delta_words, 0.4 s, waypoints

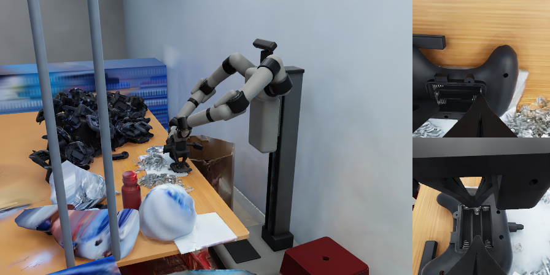R -148 796 1822, 28 54 -79, -94 -1 -33, 0. L -126 795 1774, -2 100 2, 36 3 -93, 0. Camera 832, 0 34 94, 100 0 0

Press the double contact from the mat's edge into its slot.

L right 1 up 1 away 1 tipaway 0
